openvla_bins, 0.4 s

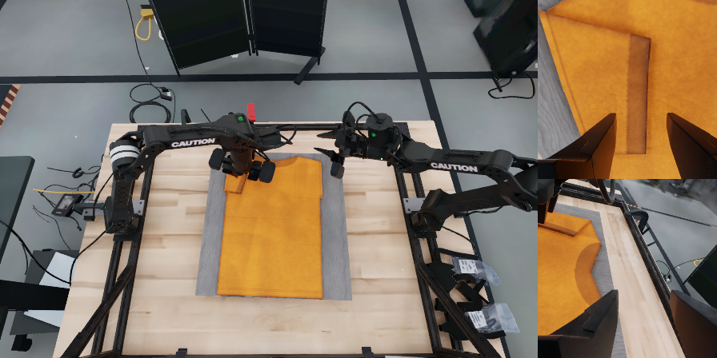R 148 -106 862, -85 -17 50, 24 -97 8, 34. L -79 -6 898, -4 43 90, 96 25 -8, 33. Camera 926, -1 -42 -91

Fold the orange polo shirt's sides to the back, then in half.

128 128 128 128 128 128 108 128 130 133 128 128 128 108
